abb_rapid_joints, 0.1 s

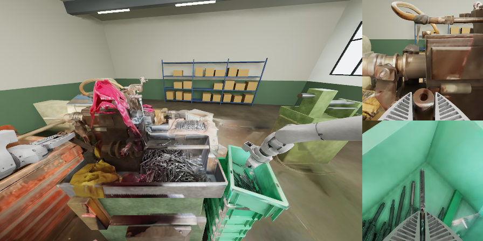R joints 69 -65 -154 -97 92 -34 -2, 553 -416 -259, 34 2 -94, 43 -89 13, 4. L joints 103 32 -69 -125 -61 25 -22, 461 577 77, 99 0 -15, 0 -100 -1, 29. Base. Camera 58 24 359, 89 1 -45, 1 -100 0
T_ROB_R: MoveAbsJ [68.6,-65.5,-153.8,-96.8,91.7,-33.5,-1.7], vmax, fine, tool0;
T_ROB_R: g_MoveTo 3.6;
T_ROB_L: MoveAbsJ [103.3,31.8,-68.7,-125.4,-60.7,25.1,-22.1], vmax, fine, tool0;
T_ROB_L: g_MoveTo 29.4;
Set_base [0.0,0.0,0.0];

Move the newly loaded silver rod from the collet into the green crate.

T_ROB_R: MoveAbsJ [62.7,-66.0,-153.2,-97.0,92.2,-28.8,-4.7], vmax, fine, tool0;
T_ROB_R: g_MoveTo 0.0;
T_ROB_L: MoveAbsJ [103.5,31.6,-68.9,-125.4,-60.8,25.2,-22.3], vmax, fine, tool0;
T_ROB_L: g_MoveTo 0.0;
Set_base [-0.1,0.0,0.0];
